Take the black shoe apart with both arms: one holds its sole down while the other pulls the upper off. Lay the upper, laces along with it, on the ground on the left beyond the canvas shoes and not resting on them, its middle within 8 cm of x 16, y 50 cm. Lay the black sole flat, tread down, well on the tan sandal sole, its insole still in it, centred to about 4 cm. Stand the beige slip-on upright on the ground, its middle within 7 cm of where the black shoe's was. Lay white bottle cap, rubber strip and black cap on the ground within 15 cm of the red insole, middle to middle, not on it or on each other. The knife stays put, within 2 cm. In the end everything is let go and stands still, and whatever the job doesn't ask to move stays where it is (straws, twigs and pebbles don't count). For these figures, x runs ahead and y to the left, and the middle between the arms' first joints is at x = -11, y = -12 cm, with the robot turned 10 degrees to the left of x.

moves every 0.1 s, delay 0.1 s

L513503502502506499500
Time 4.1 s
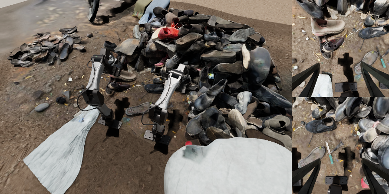C551 R551680414513591540595500469098 L434677453515587547595501467098

L525506504504511499500
L543517509504519499500
L554524514504523499500
L564526517506528498500
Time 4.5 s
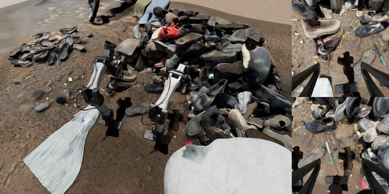C551 R551680414513591540595500469098 L442682454520588544590501457098

L571527519507530497500
L575528519508532497500
L577527519508533496500
L578522520510534495500
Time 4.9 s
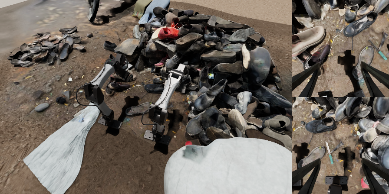C551 R551680414513591540595500469098 L462693457532587538574502432098

L579518521511534494500
L580518519511535494500
L581519517510536494500
L581518518510536493500
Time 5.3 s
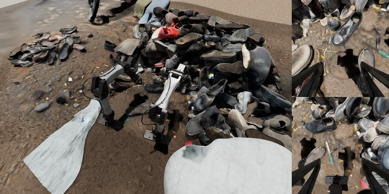C551 R551680414513591540595500469098 L484704462544585529548505412098

L582515518511536492500
L576521514507537494500
L570528510503538496500
L561530511502535496500
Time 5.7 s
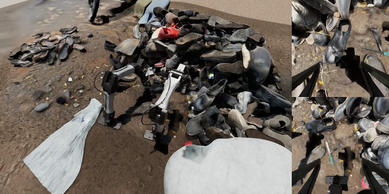C551 R551680414513591540595500469098 L507714468553583517517509402098

L551532509500533497500
L536525503499527497500
L527518498498522497500
L515509490496516498500
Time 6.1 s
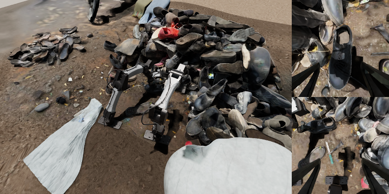C551 R551680414513591540595500469098 L523725476557582505490513401098

L509503487496511499500
L505501487496508499500
L503502488496505499500
L502500493497503499500
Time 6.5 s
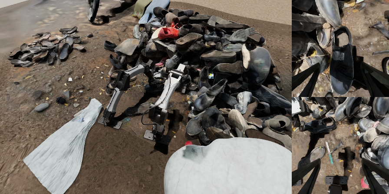C551 R551680414513591540595500469098 L524726476558582501483513402098

L501498497498502499500
L501499496498502499500
L501499496498502499500
L502499496498502499500
L501499496498502499500
L502499496498502499500
L502499496498502499500
L502499496498502499500
L501499496498502499500
L501499496498502499500
L501499496498502499500
L502499496498502499500
L502499496498502499500
L501499496498502499500
L501499496498502499500
L501499496497502499500
L507507494496502499500
L513515492494502500500
L517529490492501502500
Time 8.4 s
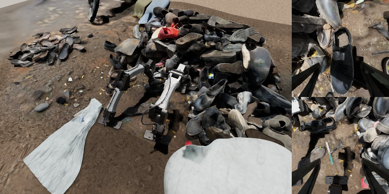C551 R551680414513591540595500469098 L525725477558581501483514402098

L521539488491502503500
L522542486490502503500
L522539488491501503500
L521534490492501502500
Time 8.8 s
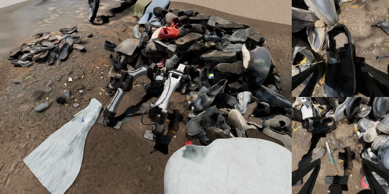C551 R551680414513591540595500469098 L530736475555583496479508402098

L520531490493500501500
L517528489493500501500
L515526489494500501500
L515522492495500500500
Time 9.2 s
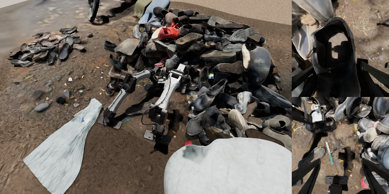C551 R551680414513591540595500469098 L535745473553584492478504403098

L515521493495500500500
L512515494496500500500
L508511494496500500500
L503507493496499500500
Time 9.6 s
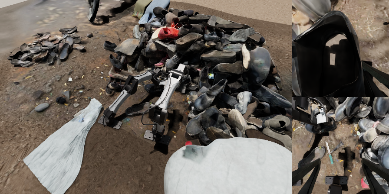C551 R551680414513591540595500469098 L539750473553584491477504403098

L502505494496499500500
L500504496496499500500
L498502497497500500500
L498502497497500500492
L499502496497500500492
L499502495497500500484
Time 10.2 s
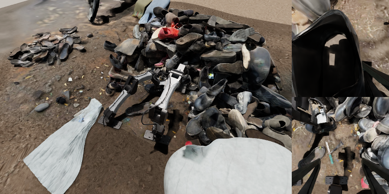C551 R551680414513591539595500469098 L539750473553584491477504403093

L499503495496500500484
L499503495496500500484
L499503494496500500492
L499503494496500500492
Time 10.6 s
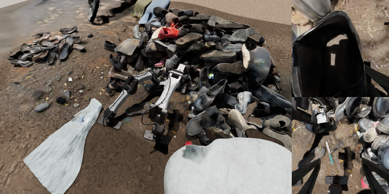C551 R551680414513591539595500469098 L539750473553584491477504403087

L499503494496500500492
L499503494496500500490
L499503494496500500490
L499503494496500500490
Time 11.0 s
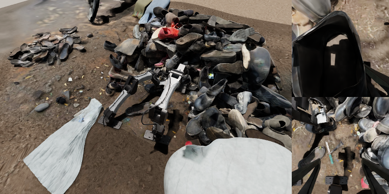C551 R551680414513591539595500469098 L539750473553584491477504403087

L499503494496500500490
L499503494496500500490
L499503494496500500490
L499503495497500500490
L499503495
L499503496
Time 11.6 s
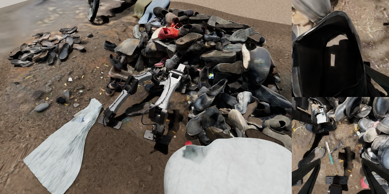C551 R551680414513591539595500469098 L539750473554584490477503403087

L499503497
L498503497
L498503497
L498503497
L498503497
L498503497
L498503497
L498503497
L498503497
L498503497
L496490495499504499490
L494478492500509496490
L492476489500514495490
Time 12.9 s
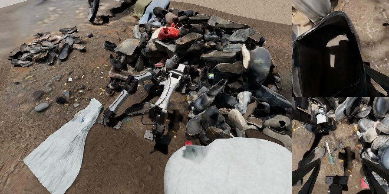C551 R551680414513591539595500469098 L539750472555583489476503403087

L491475485501518495490
R497505509503494499500 L488477485502518496490
R494510518506487498500 L486479486503518497490
R493521530509480496500 L483487487502518499490
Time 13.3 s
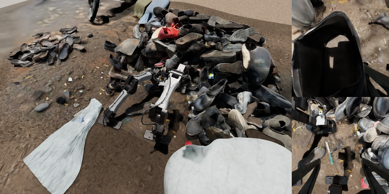C551 R551682415513591539595500470098 L538749468556580479462502408087

R491524539513473495500 L481493488501517500490
R492529547515469495500 L483492494502512500490
R494530553517467494500 L489491501503508499490
R493529556518466494500 L494491505504505498490
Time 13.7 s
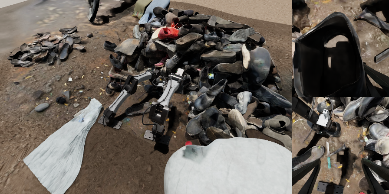C551 R549695422504590543600500491098 L535749463552580470450500413087

R493531557518465494500 L496493506504503499490
R492531556518465494500 L496498507505502501514
R492530554518464494500 L495503507506501503507
R498529552518465495500 L495502507505501503509
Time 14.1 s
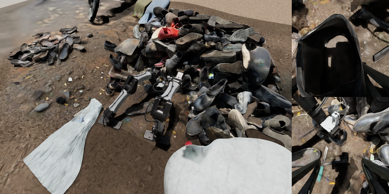C551 R548708435493585551598496521098 L534749462551580469449500414092

R504530549518467495500 L495502507505501503500
R506531545516468496500 L493493513506501498500
R508530542515469497500 L490485518506500493500
R505527531510473499500 L486477522504499489500
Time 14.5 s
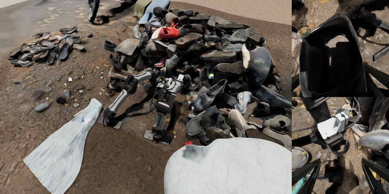C551 R548722448478581554587491548098 L534749462552580469449499414097

R503519523508476501500 L483470526504498486500
R500504514508483502500 L486464527506498485500
R498496508506489502500 L490458524507498484500
R496493503505494503500 L498460518509500487500
